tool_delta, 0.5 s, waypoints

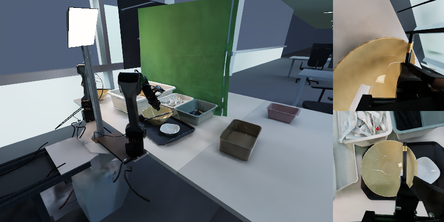R -62 419 1004, 35 89 30, 61 2 -79, 27. L -737 469 1616, -3 87 48, -4 -49 87, 6. Camera 572, 0 40 91, 100 -1 0

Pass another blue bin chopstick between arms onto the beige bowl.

R494507503496501500501 L503493509500500500494
